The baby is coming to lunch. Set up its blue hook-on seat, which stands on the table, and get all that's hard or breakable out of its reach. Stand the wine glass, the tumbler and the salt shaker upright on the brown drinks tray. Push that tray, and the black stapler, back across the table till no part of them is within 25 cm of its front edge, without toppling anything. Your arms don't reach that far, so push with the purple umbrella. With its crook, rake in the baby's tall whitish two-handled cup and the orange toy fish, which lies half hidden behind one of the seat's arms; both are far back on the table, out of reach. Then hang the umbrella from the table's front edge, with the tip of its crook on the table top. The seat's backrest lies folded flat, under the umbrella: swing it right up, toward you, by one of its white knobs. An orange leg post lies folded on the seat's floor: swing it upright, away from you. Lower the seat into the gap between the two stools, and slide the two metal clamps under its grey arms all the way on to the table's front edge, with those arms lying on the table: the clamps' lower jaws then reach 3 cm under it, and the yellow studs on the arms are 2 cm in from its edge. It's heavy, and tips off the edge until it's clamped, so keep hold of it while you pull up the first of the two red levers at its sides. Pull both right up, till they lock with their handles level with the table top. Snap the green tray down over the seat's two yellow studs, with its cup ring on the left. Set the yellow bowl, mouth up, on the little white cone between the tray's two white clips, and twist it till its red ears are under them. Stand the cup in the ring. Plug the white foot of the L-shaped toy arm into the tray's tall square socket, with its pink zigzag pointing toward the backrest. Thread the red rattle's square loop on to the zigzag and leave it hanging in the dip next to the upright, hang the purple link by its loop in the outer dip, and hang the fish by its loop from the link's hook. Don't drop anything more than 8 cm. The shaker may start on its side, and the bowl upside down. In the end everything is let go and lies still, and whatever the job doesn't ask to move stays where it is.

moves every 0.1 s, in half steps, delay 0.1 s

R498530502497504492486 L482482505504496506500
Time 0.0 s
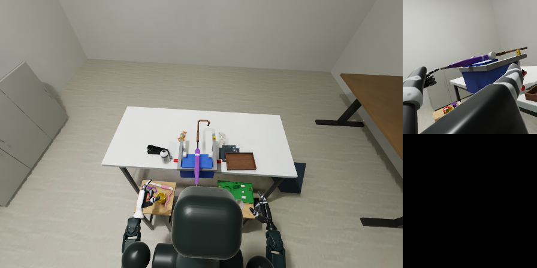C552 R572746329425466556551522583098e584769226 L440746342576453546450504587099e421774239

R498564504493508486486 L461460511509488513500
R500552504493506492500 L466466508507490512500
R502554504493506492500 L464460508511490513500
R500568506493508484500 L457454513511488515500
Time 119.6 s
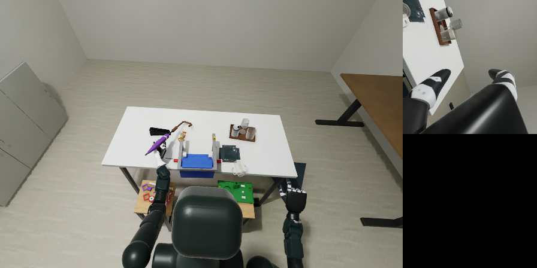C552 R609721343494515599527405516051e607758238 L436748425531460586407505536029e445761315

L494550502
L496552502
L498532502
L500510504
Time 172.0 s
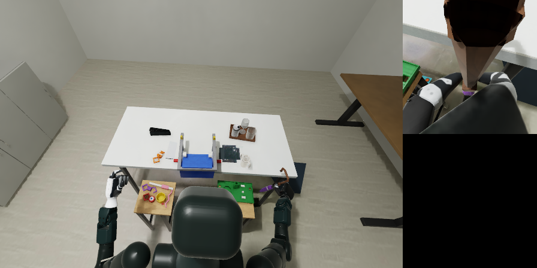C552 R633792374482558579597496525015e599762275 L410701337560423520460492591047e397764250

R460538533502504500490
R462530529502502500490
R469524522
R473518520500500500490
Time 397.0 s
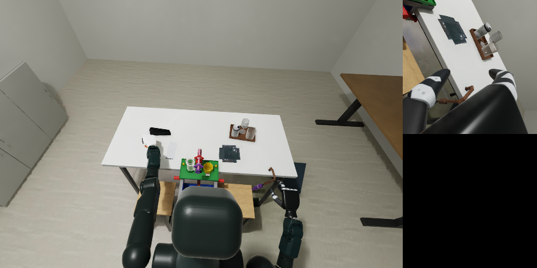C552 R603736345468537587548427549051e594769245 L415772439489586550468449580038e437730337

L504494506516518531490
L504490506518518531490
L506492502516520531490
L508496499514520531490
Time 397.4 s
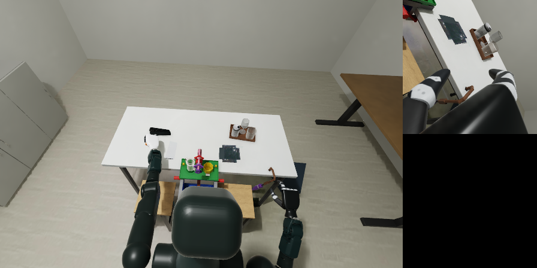C552 R603736345468537587548427549051e594769245 L416770440479576562491436576038e437736334

L506492496516520531490
L506490494516520531490
L507490491514522531490
L509490489514522531490
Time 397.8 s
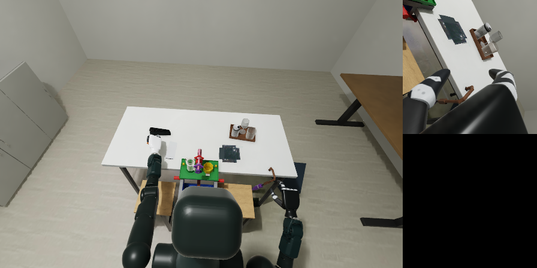C552 R603736345468537587548427549051e594769245 L420769440475564573516429568038e436742330

L509490485514522531490
L511492483512522529490
L513492481512524529490
L513490481512524531490
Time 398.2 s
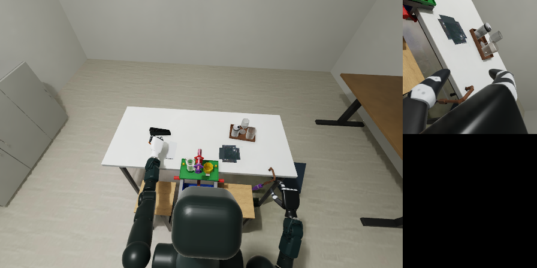C552 R603736345468537587548427549051e594769245 L423766438476551582541429557038e432747326

L515492479512524531490
L517492477510524529490
L516494473510526529490
L518490473510526529490
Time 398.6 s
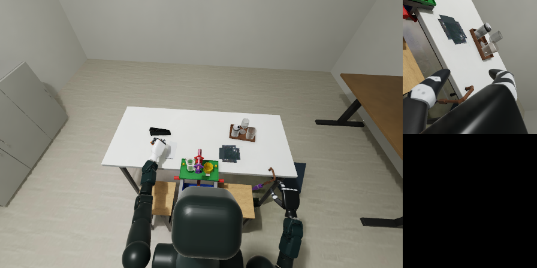C552 R603736345468537587548427549051e594769245 L428764434482540590564436542038e427751322

L518494471508526530490
L520492469508528530490
L520494465508528530490
L522494465508528528490
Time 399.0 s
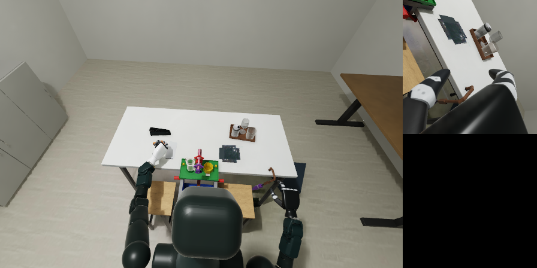C552 R603736345468537587548427549051e594769245 L433762429493532594582448524038e421752318

L524496462508528528490e447490481
L524496462506528528490e443484484
L525498458506530532490
L527494456506530528490
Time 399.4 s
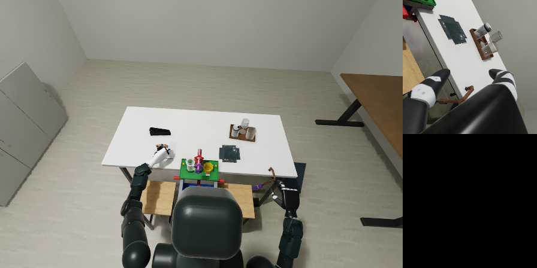C552 R603736345468537587548427549051e594769245 L439762422506529596593464505038e412751315

L529494456506530528490
L529492456506530528490
L531494454506532526490e454466495
L533494452506532526490e452460499
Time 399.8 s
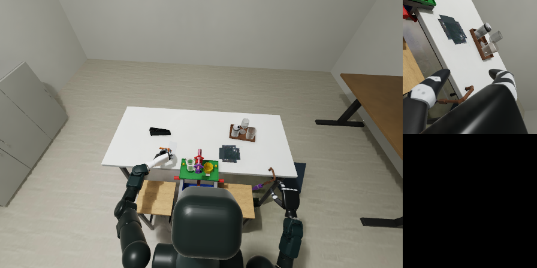C552 R603736345468537587548427549051e594769245 L445761413521527594597481484038e406748313

L533502450504532528490
L539490449506534526490
L543492447506534524490
L543494447504534524490e471454510
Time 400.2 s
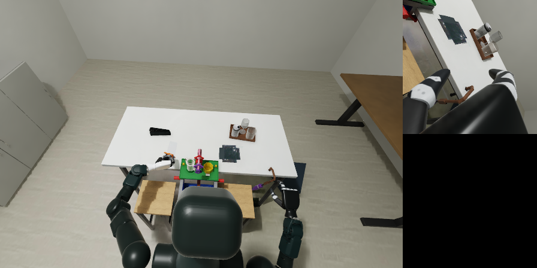C552 R603736345468537587548427549051e594769245 L452762403537531588593498462038e399742313

L544496445503534522490e471448514
L546496445503536522490
L530492466503522512490
L534492466503522510490
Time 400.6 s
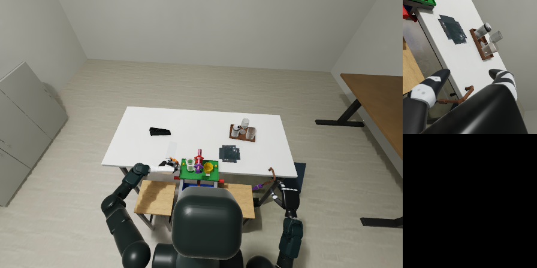C552 R603736345468537587548427549051e594769245 L461762393550536579582510443038e395735315

L541496455503528514490e493460518
L538496461503524512490e493458518
L542492465503522510490
L550492461503524508490
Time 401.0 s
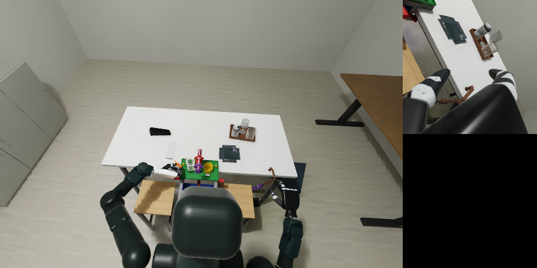C552 R603736345468537587548427549051e594769245 L468763385559540570571517431038e395730318

L555492456503526508490
L557496458503526508490e516470527
L556494462502524506490e518466531
L548490471504520504490
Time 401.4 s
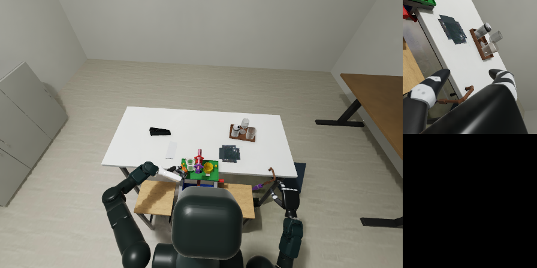C552 R603736345468537587548427549051e594769245 L478763378567543561558521421038e397727321

L541488477502516502490
L531490482502512500490
L525494484502510502490e511478517
L521496487500510502490e509476515
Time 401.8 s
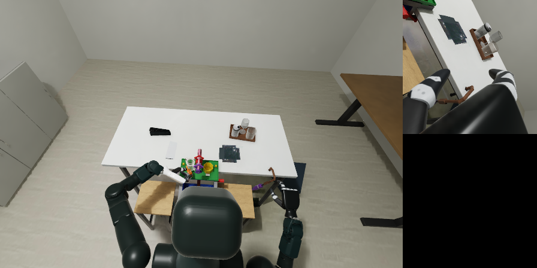C552 R603736345468537587548427549051e594769245 L485761374572543555550523417038e400724325

L519494489502508502490
L518492493502506500490
L516494493500506500490
L515498491500506500490
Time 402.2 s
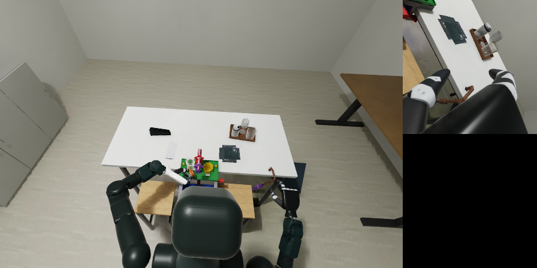C552 R603736345468537587548427549051e594769245 L488761372574544552546523415038e401722327

L515498491502506500490
L510498493e505484508
L504498496e502484506
L500496498
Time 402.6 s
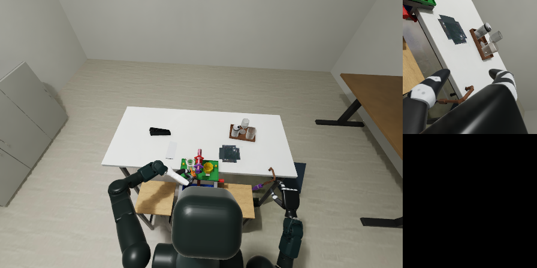C552 R603736345468537587548427549051e594769245 L490761371575544550544524413038e403721328

L500494500
L500496500
L500496500
hold
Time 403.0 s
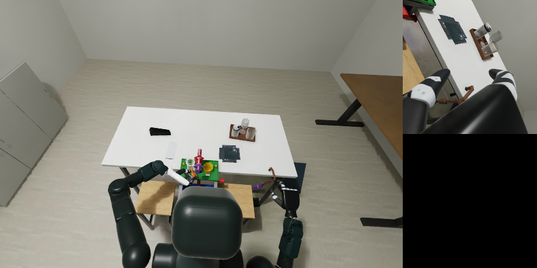C552 R603736345468537587548427549051e594769245 L491761371575543550543524413038e403720328

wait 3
L504502500498502498490
L506502502498504494490
L512504503
L522506501
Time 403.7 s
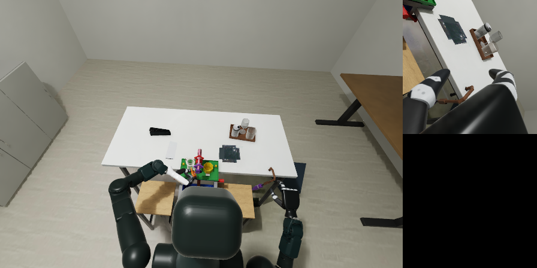C552 R603736345468537587548427549052e594769245 L491760371577542548543523412038e404721329

L526510498
L524512498
L520518501
L518520501500498504490
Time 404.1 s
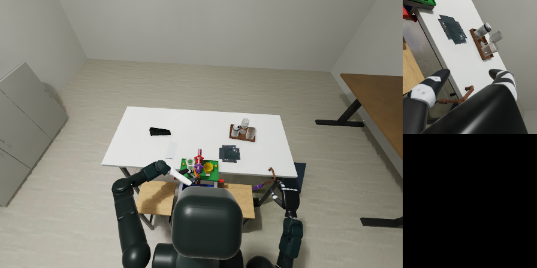C552 R603736345468537587548427549052e594769245 L496760371578540548542522412038e407722330

L510518499
L508516497
L508518497
L510520497
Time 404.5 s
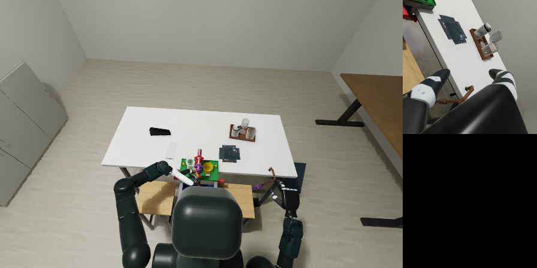C552 R603736345468537587548427549052e594769245 L498762371577541549543523413038e408723330

L506514498
L504516500
L506518500
L506520500
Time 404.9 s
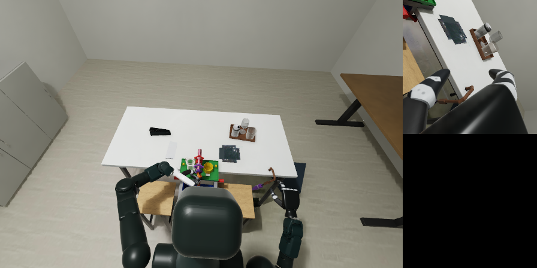C552 R603736345468537587548427549052e594769245 L499764371577541549543523413038e410724331

L504516498
L500510500
L500506500
L500506500
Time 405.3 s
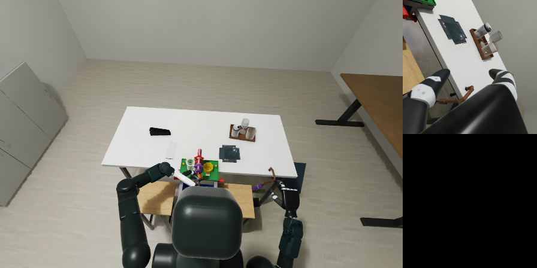C552 R603736345468537587548427549052e594769245 L500765371577542549543523413038e410725331

L500506498
L500506498
L500506500
hold
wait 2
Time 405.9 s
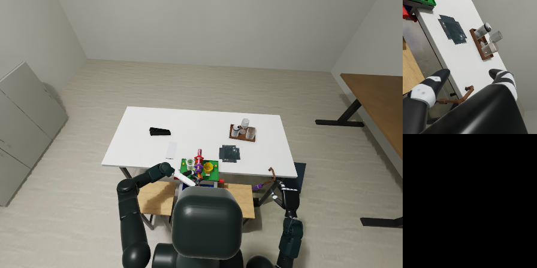C552 R603736345468537587548427549052e594769245 L500766371577542549543523413038e411725331

hold
L498500500500500498522
L498500500500500498522
L500502500498500500511
L500500500500500500505
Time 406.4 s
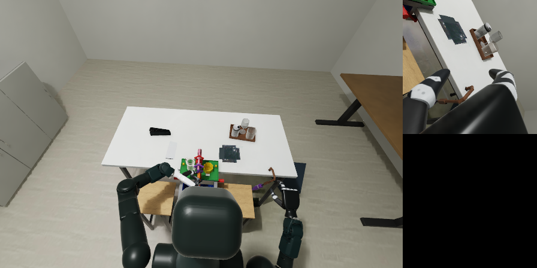C552 R603736345468537587548427549052e594769245 L500766371577542549543523413047e411726331

hold
hold
hold
L487484491
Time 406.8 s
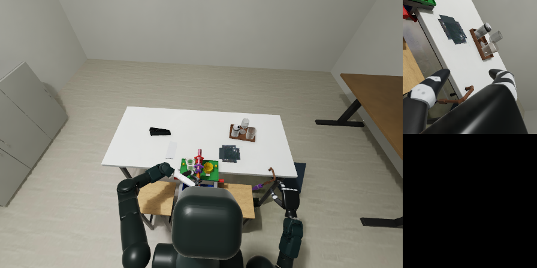C552 R603736345468537587548427549052e594769245 L500767371577542549543523413049e410725330

L475468484
L462460476
L456458475
L462462476
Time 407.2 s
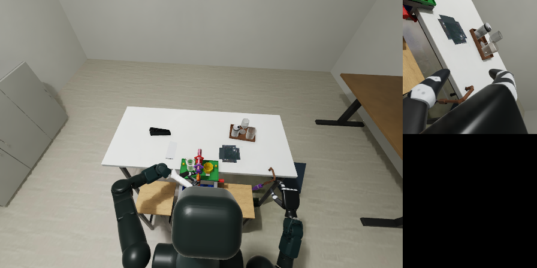C552 R603736345468537587548427549052e594769245 L495762367577542548542522412049e405723328

L471466484
L483480491
L494488498
L500494502
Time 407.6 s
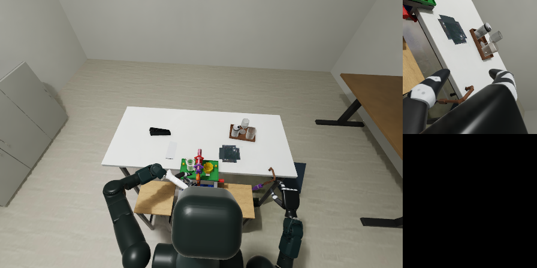C552 R603736345468537587548427549052e594769245 L490758363577542548542523412049e398719326

L502496502
L500496502
L500496502
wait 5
L488492497493494492500
L474482496489486485500
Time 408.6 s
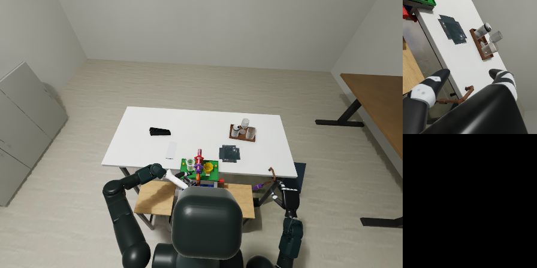C552 R603736345468537587548427549052e594769245 L490756364577542548543522412049e397719325

L458478495487480479500
L447482491482478477500
L443480490480476477500
L441478490480476477500
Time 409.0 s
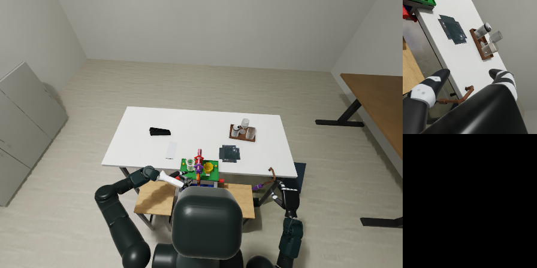C552 R603736345468537587548427549052e594769245 L483750364576536555557505418049e390720318

L441478490480476475500e454530433
L441480490480476475500e457536429
L441484488480474475500
L441486488480474475500
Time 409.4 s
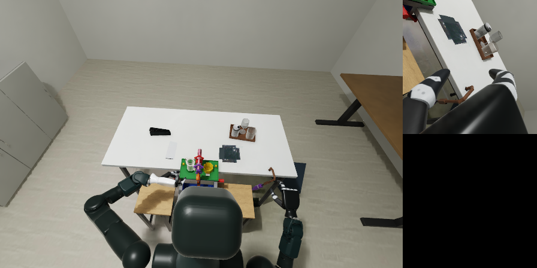C552 R603736345468537587548427549052e594769245 L473744363572530563569484429049e382723307

L441484488480476475500
L441484488482476475500e473530428
L441484488482476475500e477536423
L439486488480476473500
